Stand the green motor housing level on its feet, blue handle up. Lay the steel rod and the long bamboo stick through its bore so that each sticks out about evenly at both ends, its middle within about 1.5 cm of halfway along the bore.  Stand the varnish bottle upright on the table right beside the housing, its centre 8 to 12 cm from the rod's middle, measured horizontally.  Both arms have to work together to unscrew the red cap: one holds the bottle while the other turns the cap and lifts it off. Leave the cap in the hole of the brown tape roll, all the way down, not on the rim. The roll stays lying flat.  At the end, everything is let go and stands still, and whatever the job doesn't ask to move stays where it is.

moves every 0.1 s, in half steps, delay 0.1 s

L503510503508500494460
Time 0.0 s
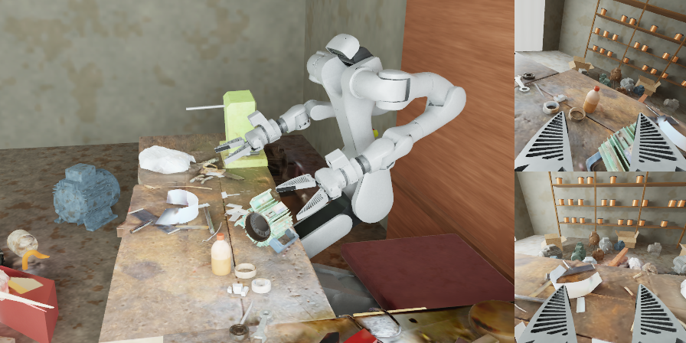C520 R465670758412537471467498595119e625626791 L521667639412535470458469585119e665604705

L506520506514500490460
L512540515528500480460e511522462
L516558520542500470460e499574455
L511562536548504466460
L510564537551502465476e439698402
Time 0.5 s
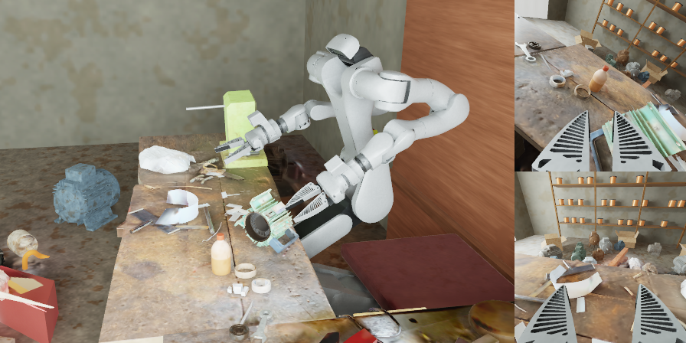C520 R465670758412537471467498595119e625626791 L525677640420556478450458576033e666610699

L512570544558504463491e471638293
L523582548565508453500e487570211
L538596549572512445500e480520164
L550608545580512435500e457478146
L551590529565510442500e453470210
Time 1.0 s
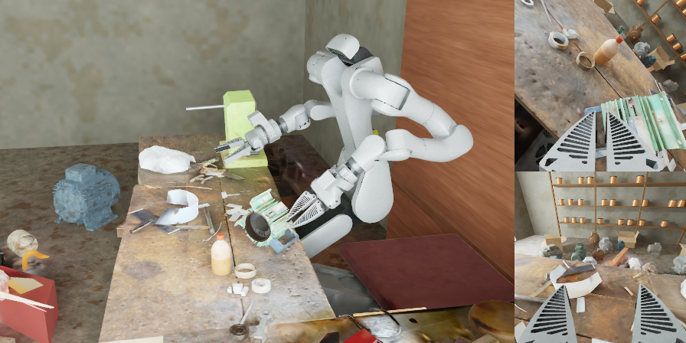C520 R465670758412537471467498595119e625626791 L525690649430572501442442557015e662626672

L549568513545508450500e454468287
L534542499525506466500e462476366
L512516489505504485500e479488444
L500502494
L497498497
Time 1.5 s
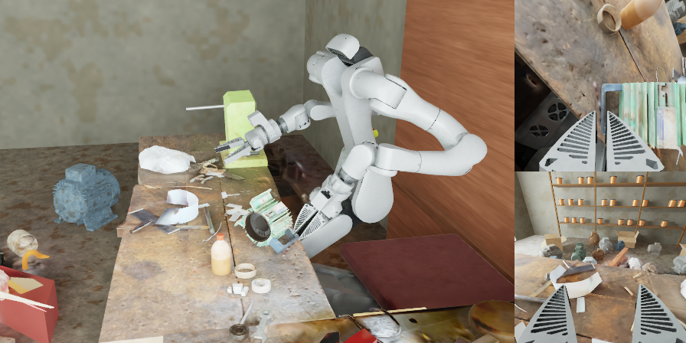C520 R465670758412537471467498595119e625626791 L531698651448583519431446549015e657623643

hold
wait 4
L496502501
L491504501
L483516505501500503500e495480473
L479528505e492474463
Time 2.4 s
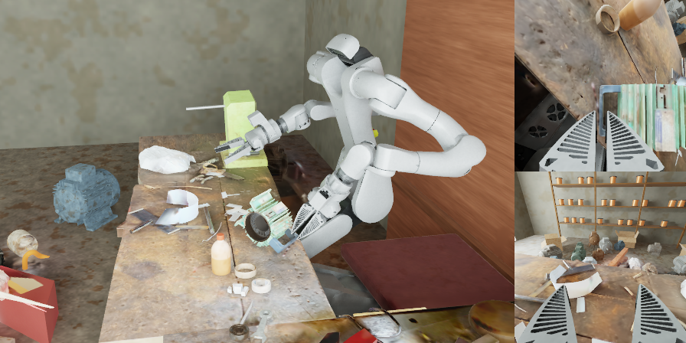C520 R465670758412537471467498595119e625626791 L528699651446582519432444548015e656623641

L491534507
L492528506
L490520505e487476466
L489514502e487466459
L501516504
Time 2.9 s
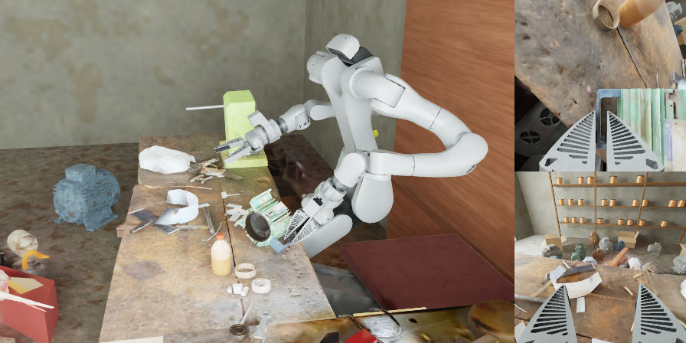C520 R465670758412537471467498595119e625626791 L525704652446582519432444548015e653619634

L501514503
L499508502e492474476
L499504502e490468473
L506506502
L506504502
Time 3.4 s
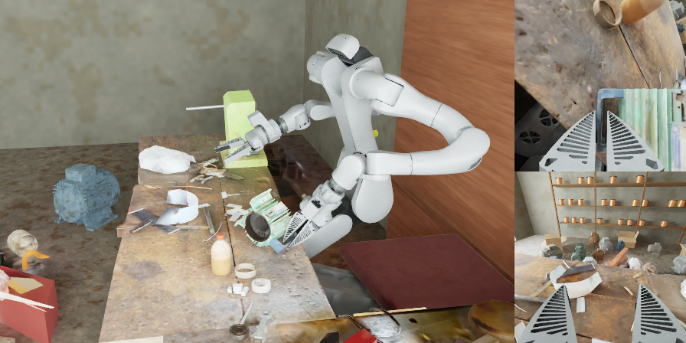C520 R465670758412537471467498595119e625626791 L524706652447582519432445548015e651615629

L504502501498500499485
L502502501498500499485
L501500503500500500494
L501500503500500500494
L502500501500500500494
L503496499
L504492499
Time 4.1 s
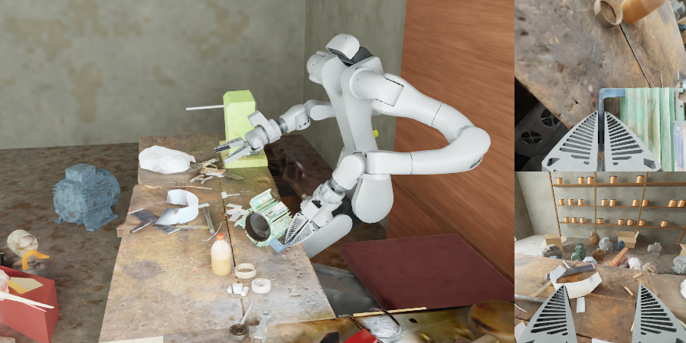C520 R465670758412537471467498595119e625626791 L525706652447583519432445548007e652613629

L508484496
L510476495e504460489
L513472494e507450487
L513470498
L513470498
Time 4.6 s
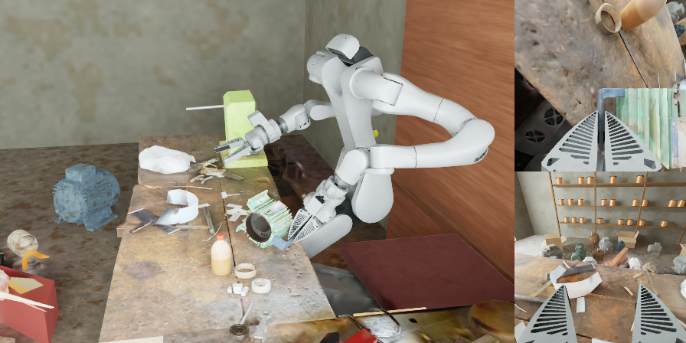C520 R465670758412537471467498595119e625626791 L527701649447583518431446548008e653606628

L513470498
L511476498e507462498
L509480499e503460492
L505490504
L502496505
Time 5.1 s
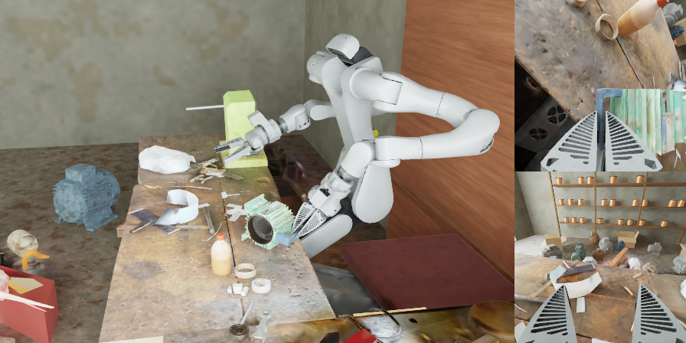C520 R465670758412537471467498595119e625626791 L530696648447583518431446548010e655600629

L499496504
L499496504
L499496504
L499496504
L499498504
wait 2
L499498504500502500528
L499498504500502500528
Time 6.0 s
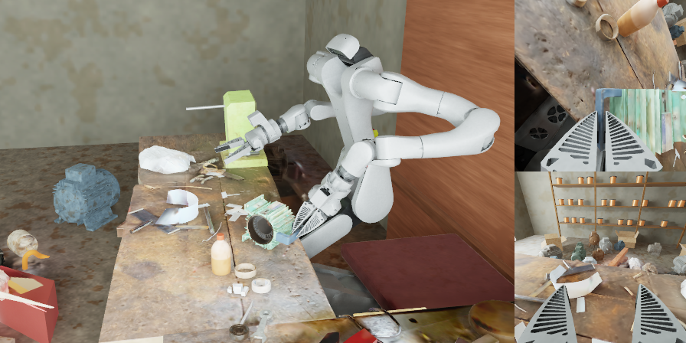C520 R465670758412537471467498595119e625626791 L530695649447583519432445548015e656599629

L500502500500500500521
L501502496
L501502496
L501502496
L501502496
L501502496507502509500
L501502496516504516500
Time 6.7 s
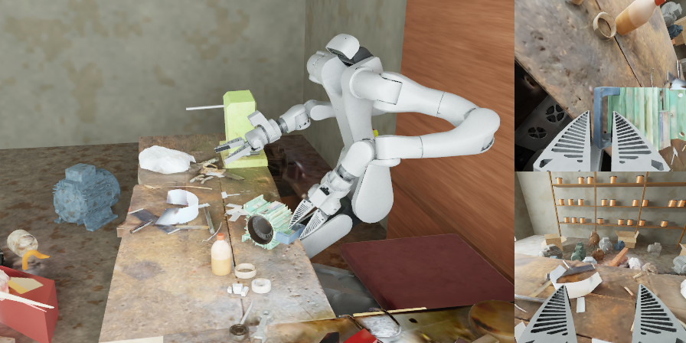C520 R465670758412537471467498595119e625626791 L529695649444580521434442548036e656601630

L506508494526506528500
L503510497535508538500
L499514497540506542500
L488512498541506546500
L481506500538508543500
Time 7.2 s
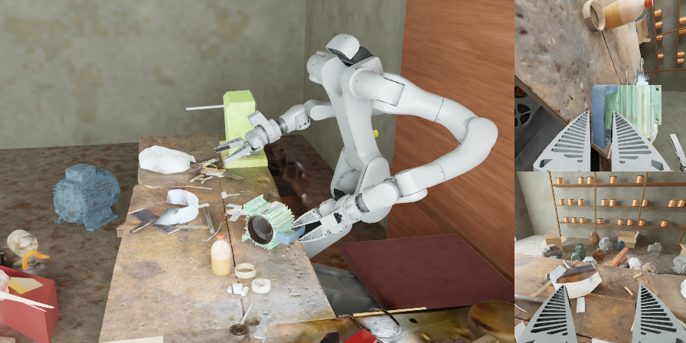C520 R465670758412537471467498595119e625626791 L529697651426548546461413530036e656612635

L476502502536508542500
L473498503527504533500
L474496501519502524500e452532466
L480496497510502514500e468510472
L487500493502502505500
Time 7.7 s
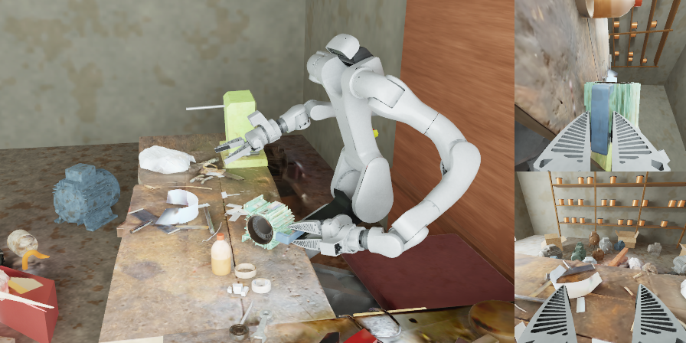C520 R465670758412537471467498595119e625626791 L525698653420518557485402510036e647626631

L491500497
L494500498
L496498499499500502464
L498500499500500500464
L498496499500498500470
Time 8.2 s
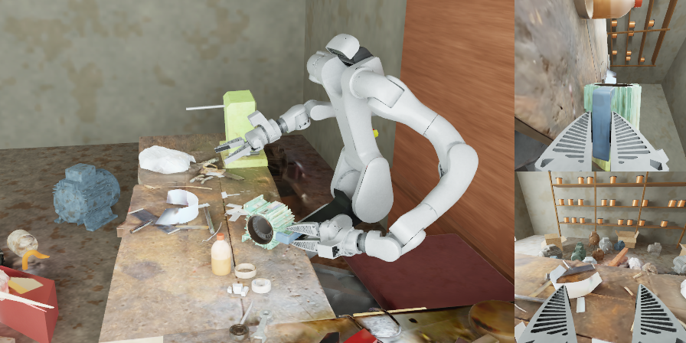C520 R465670758412537471467498595119e625626791 L524698653420517557486401510031e645627630

L498496499500498500470
L500496500501500503470
hold
L498496499
L498496499
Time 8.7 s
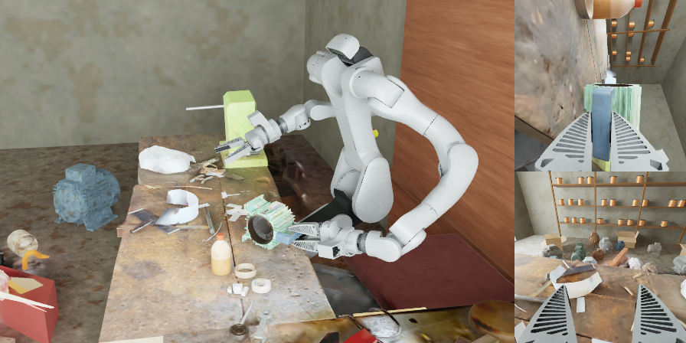C520 R465670758412537471467498595119e625626791 L524698653420517557486401510031e645627630

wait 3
L498488499501498503490
L498476499504498506490
L498450499509496512490
L496428499513494517490
L496420499515492522490
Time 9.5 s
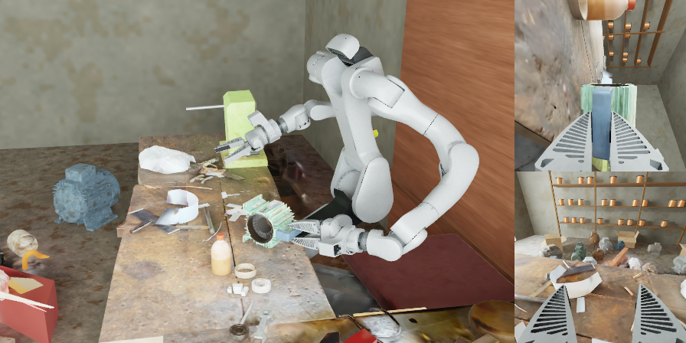C520 R465670758412537471467498595119e625626791 L524692653418511556491401506030e646627631

L495418496518492527490
L491422490518490532490
L489428488520490534490
L487426483521490537490
L486430480521490537473
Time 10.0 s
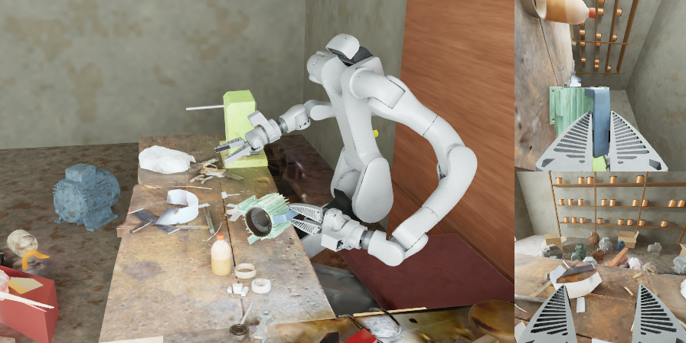C520 R465670758412537471467498595119e625626791 L523674652415480549517402489025e646632635

L488446485515492529476
L493460489510494520479
L498470495505494515482
L499478497504496512485
L497482497502494505489
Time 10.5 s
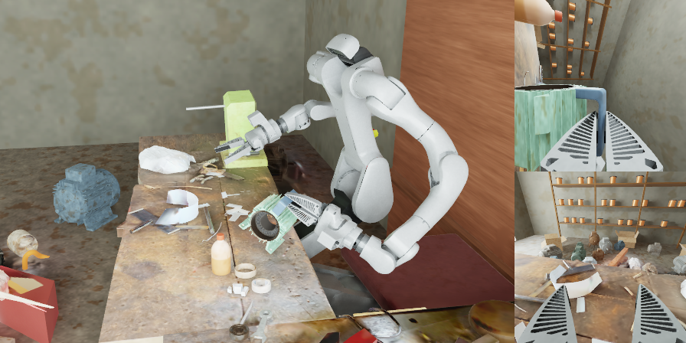C520 R465670758412537471467498595119e625626791 L521663650419459542536409481008e644637638

L496484494501492498493
L490486486493488483493
L487488483488486468493
L491488484490478467493
L493486491493472472493
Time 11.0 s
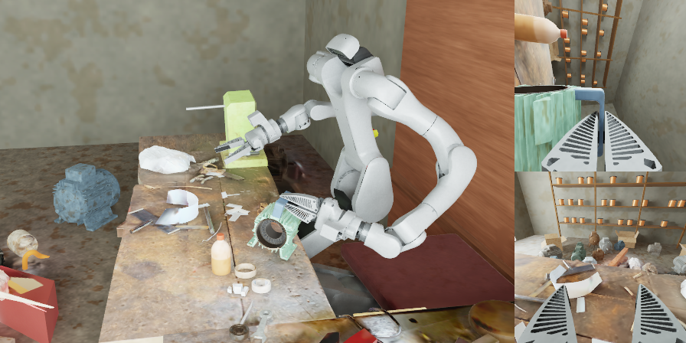C520 R465670758412537471467498595119e625626791 L517664646408481534518402494008e653631647

L490484486498462482493
L490480481500456494493
L490480481501452498493
L490482480501452498493
L495490479501462496493
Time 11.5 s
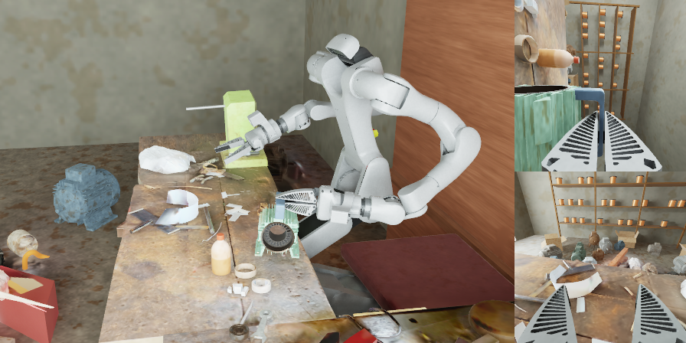C520 R465670758412537471467498595119e625626791 L513665644400493503507400500008e663626669

L498498482500472494493
L500506489501486492493
L499508496503496492493
hold
L501496498
